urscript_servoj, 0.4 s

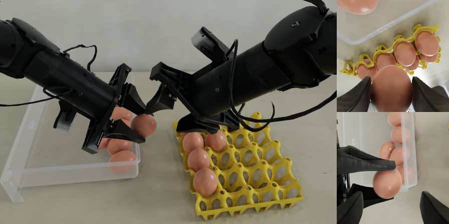R joints 30 99 -63 57 29 -10, 340 -2 167, 31 63 -71, 4 -75 -66, 60. L joints -16 112 -71 -58 53 -46, 357 47 127, 4 -71 -70, 92 -25 30, 42. Camera 14 3 457, 75 -1 -66, -1 -100 1
servoj([0.5195, 1.7331, -1.0926, 0.9946, 0.5044, -0.1719]) # right
rq_move(100) # right
servoj([-0.2759, 1.9620, -1.2417, -1.0124, 0.9225, -0.8115]) # left
rq_move(147) # left

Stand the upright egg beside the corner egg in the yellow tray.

servoj([0.5290, 1.7168, -1.0723, 1.0776, 0.4820, -0.2603]) # right
rq_move(98) # right
servoj([-0.2713, 1.9574, -1.2246, -1.0718, 0.9191, -0.8132]) # left
rq_move(163) # left
